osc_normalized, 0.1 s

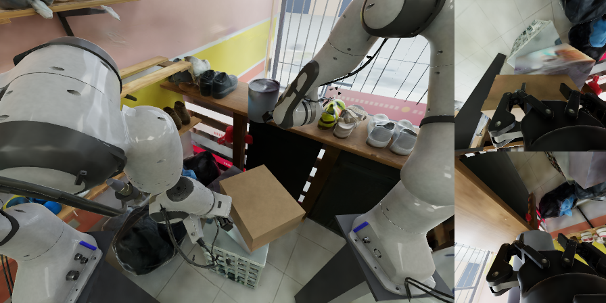R 599 -268 48, 53 16 -83, -32 95 -2, 88. L 158 4 -96, 26 -33 -91, 89 45 9, 88. Camera -235 0 624, 73 -3 -69, -6 -100 -2

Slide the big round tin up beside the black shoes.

[0.004, 0.005, -0.011, 0.005, -0.011, -0.005, -0.99, -0.007, -0.007, -0.016, -0.001, -0.004, -0.008, -1.00]
